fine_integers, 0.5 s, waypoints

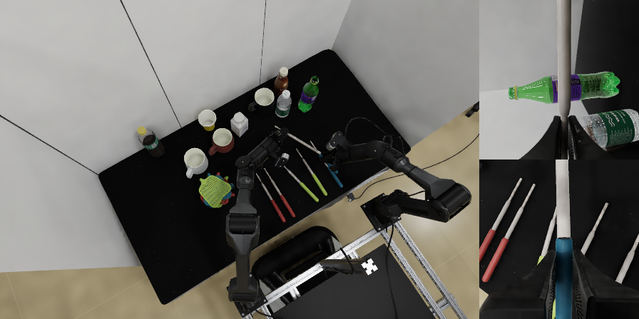R 261 -188 165, 40 48 -78, 44 -85 -29, 12. L 417 -106 183, 28 -93 -23, -6 22 -97, 4. Camera 85 254 1362, 26 -13 -96, -49 -87 -1
26145,-18840,16526,-25814,-5069,-7164,1249,41744,-10641,18258,-3354,23028,-18210,438

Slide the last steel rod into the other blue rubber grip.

26220,-19202,17813,-25811,-5087,-7375,0,41757,-10630,18319,-3368,23016,-18221,0
